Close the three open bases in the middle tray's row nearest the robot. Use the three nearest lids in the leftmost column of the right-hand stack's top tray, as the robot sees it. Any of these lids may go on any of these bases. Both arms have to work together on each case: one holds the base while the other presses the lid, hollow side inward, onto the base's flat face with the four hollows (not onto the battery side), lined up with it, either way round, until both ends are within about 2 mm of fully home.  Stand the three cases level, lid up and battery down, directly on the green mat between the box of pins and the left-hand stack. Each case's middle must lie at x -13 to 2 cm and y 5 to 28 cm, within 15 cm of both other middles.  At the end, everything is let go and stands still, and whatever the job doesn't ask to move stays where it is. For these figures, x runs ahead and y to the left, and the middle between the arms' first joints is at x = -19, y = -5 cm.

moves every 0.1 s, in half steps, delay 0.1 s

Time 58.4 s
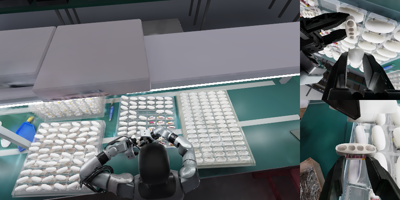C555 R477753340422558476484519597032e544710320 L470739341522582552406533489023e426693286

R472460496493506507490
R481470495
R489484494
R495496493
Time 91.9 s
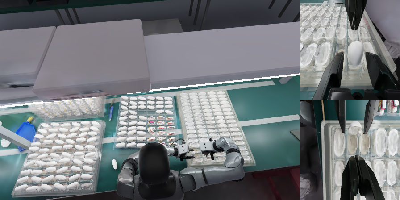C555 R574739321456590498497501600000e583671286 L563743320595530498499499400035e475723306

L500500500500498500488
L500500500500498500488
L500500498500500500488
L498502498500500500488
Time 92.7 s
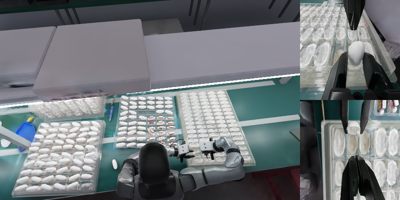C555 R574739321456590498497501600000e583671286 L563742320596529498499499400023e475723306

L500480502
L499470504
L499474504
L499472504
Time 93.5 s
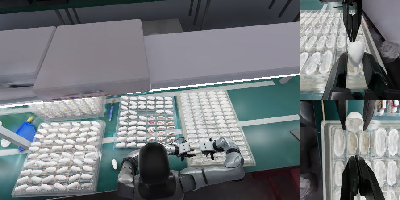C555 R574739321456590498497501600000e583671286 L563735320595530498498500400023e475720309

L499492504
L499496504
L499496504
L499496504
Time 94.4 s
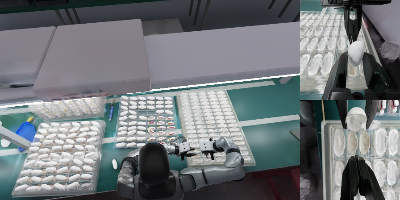C555 R574739321456590498497501600000e583671286 L563733320596529498498499400023e474720309

hold
L495500505502498500500e496500499
L485500518508496499500e488500502
L468500535518494501500e473500502
L452498551530494501500e457500501
L436496561540494500500e445500500
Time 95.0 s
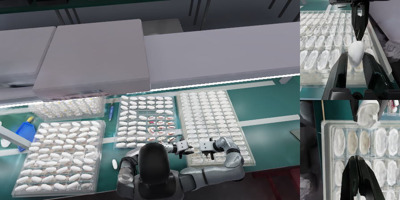C555 R574739321456590498497501600000e583671286 L559734325595531503502505400023e471719310

L419496564550494504500e434496496
L405494562557496509500e425492490
L394492556564500516500e417488485
L385494549569504525500e416482479
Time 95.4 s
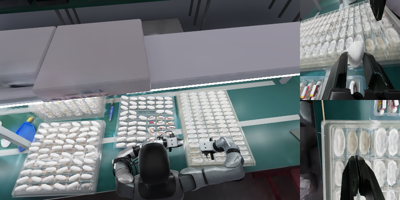C555 R574739321456590498497501600000e583671286 L543734337593533516505533406023e459718309

L379496538572506533500e413474472
L374500527572510544500e416468465
L375504513569514553500e421462459
L374508505565516561500e428456454
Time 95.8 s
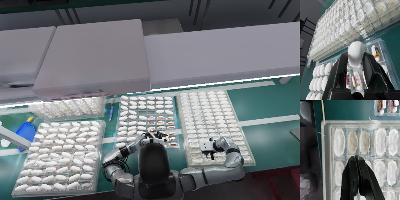C555 R574739321456590498497501600000e583671286 L521735344585544529491567426023e443713303

L375512497560518566500e435452451
L380514491554518569500e445450451
L384514488546518570500e455450450
L391514487538516569500e465454454
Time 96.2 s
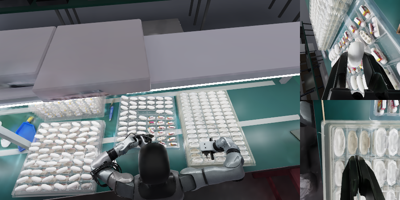C555 R574739321456590498497501600000e583671286 L498737344567563540455577454023e432705295

L401512488531512563500e472458457
L417508489524510554500e481464465
L434506492518508543500e486472474
L457506493510504528500e493482483
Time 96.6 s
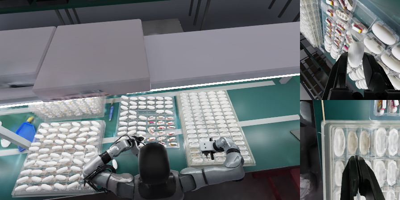C555 R574739321456590498497501600000e583671286 L482738342546575548428563471023e427697288

L476504498504502515500e497492491
L486504500501500506500
L490504500
L490506502
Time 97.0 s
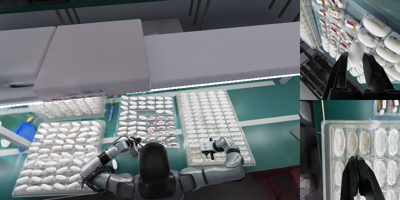C555 R574739321456590498497501600000e583671286 L479738341541577548422557475023e426695287

L490506502
L490504502
L491504503
L493502503
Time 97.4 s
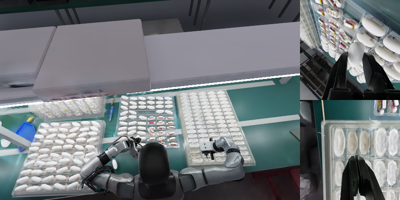C555 R574739321456590498497501600000e583671286 L478739341540577549422557475023e426695287

L496502501
hold
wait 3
R478500509505486495540
R457500518510472489540
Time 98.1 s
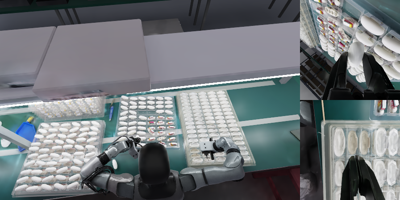C555 R574739321457590498497501600005e583671286 L478739341540577549422557474023e426695286

R442500521512460486536
R440500523512458486516
R440500523512458486505
R437500525512458486500
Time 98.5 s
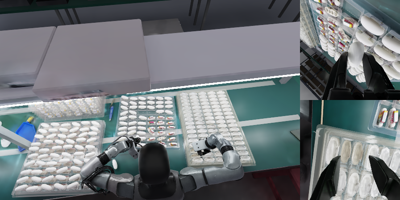C555 R565738325464593496476495597046e583671287 L478739341540578549422556474023e426695286

R440500523513458484500
R439498525515456484500
R441496525515458484500
R441496527517458484500
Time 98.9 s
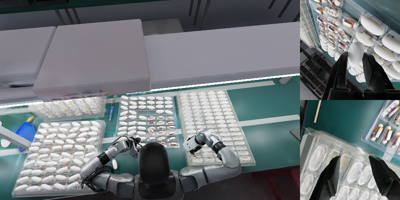C555 R554739329473596495452491588046e583675291 L478739341540578549422556474023e426695286

R441498527517458484500
R441498527517458484500
R441504527517458484500
R441512527517458484500
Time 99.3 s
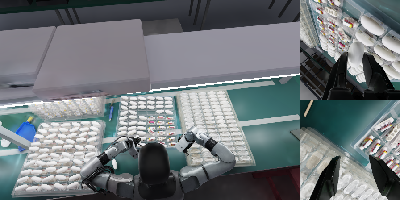C555 R544739333482598496432490572046e581682299 L478739341540578549422556474023e426695286

R441524527517458484500
R443534528515458484500
R445538530517460484500
R445540530517460484500e447522554
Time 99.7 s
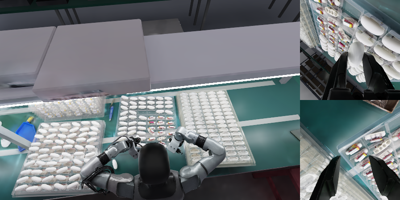C555 R533744336490599499415491552046e576689309 L478739341540578549422556474023e426695286

R464524521514472490500e464504535
R469524517512474490500
R467526515509476491500
R458524520511472492500
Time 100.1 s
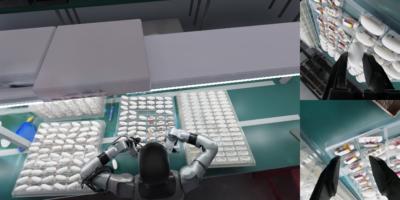C555 R527750339497600504407495536046e569692315 L478739341540578549422556474023e426695286

R473512516509482495500
R477508515509484497500
R474504514509484497500e475492516
R470506513509484497500e473492518
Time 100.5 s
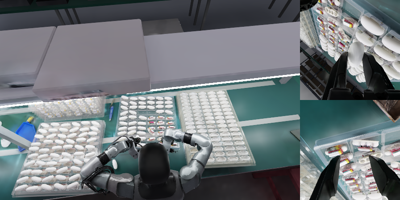C555 R523753341500600507404498527046e564694319 L478739341540578549422556474023e426695286

R476506510507486497500
R479508505504488499500
R478502509506488499500
R478500511506488499500
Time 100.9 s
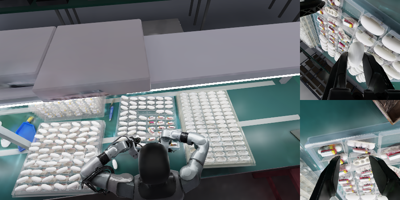C555 R520756342502600509402500521046e560694321 L478739341540578549422556474023e426695286

R476500510506488499500
R480498509506490501500
R485494508506492501500
R487492506506494503500
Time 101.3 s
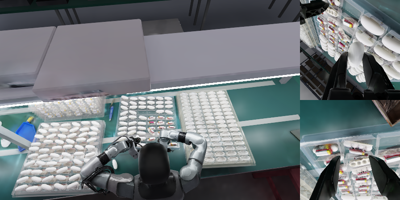C555 R519757343503599510401501516046e558695322 L478739341540578549422556474023e426695286

R487492504504496503500
R485492504504496503500
R487492504504496503500
R490492502
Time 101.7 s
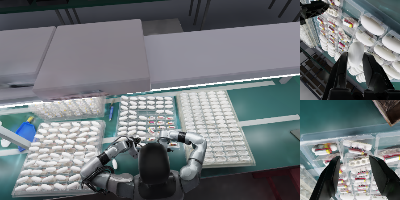C555 R518757343503599511401501515046e558695322 L478739341540578549422556474023e426695286

R491494503
R494496501
R496498501
hold
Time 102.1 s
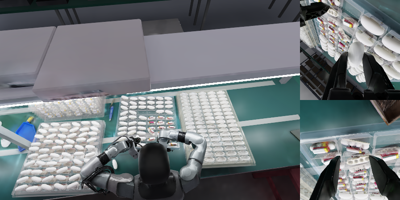C555 R517756344502599512401500514046e558694322 L478739341540578549422556474023e426695286

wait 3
R503512507500492500500
R506524513500486500500
R508534513500486498500
R511534508499492496500
R510526502
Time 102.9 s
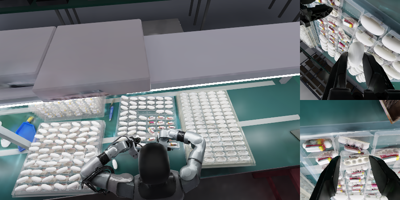C555 R517759346500599513400499508046e557695322 L478739341540577549422556474023e426695286

R510524500
R508522499
R507522497
R507520497
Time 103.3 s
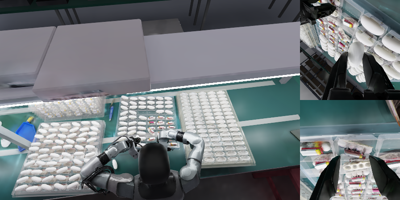C555 R517762346500599513400499506046e556697322 L478739341540577549422556474023e426695286

R507520495
R507516497
R507514497
R507516497
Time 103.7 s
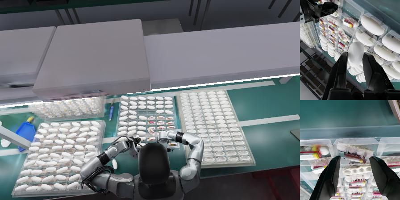C555 R517764346500599513400499506046e555698322 L478739341540577549422556474023e426695286

R507514497
R509510497
R508506499
R508506499
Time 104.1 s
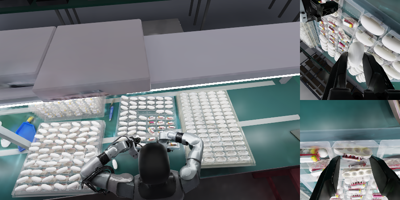C555 R516765345500599513400499506046e555699322 L478739341540577549422556474023e426695286

R510506500
R508506499
R508504499
R506502499
R504502501
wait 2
R502500500500500500492
R502500500500500500492
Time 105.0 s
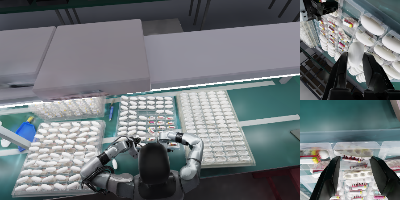C555 R517766345500599512400500506046e555699322 L478739341540577549422556474023e426695286

R502500500500500500484
R500500500500500500492
R500500500500500500492
R500494498500500500492
